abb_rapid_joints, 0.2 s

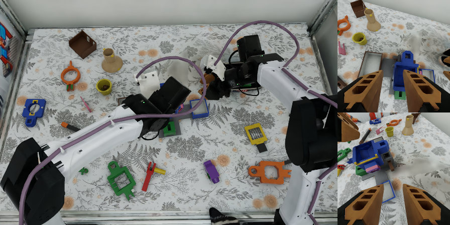R joints 9 121 90 -39 -48 -56, 438 -111 95, 11 77 -63, 97 -23 -12, 35. L joints -47 108 83 -38 -35 -53, 375 49 133, 66 12 -74, 25 -96 7, 36. Camera 5 -2 845, 42 0 -91, -1 -100 -1
T_ROB_R: MoveAbsJ [8.9,121.2,90.1,-38.9,-48.0,-56.3], vmax, fine, tool0;
T_ROB_R: g_MoveTo 35.5;
T_ROB_L: MoveAbsJ [-47.1,107.7,83.1,-38.1,-34.9,-53.3], vmax, fine, tool0;
T_ROB_L: g_MoveTo 36.3;

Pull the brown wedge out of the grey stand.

T_ROB_R: MoveAbsJ [11.2,128.1,98.1,-47.8,-49.2,-68.6], vmax, fine, tool0;
T_ROB_R: g_MoveTo 34.8;
T_ROB_L: MoveAbsJ [-42.2,102.3,81.8,-47.9,-26.5,-57.9], vmax, fine, tool0;
T_ROB_L: g_MoveTo 36.1;
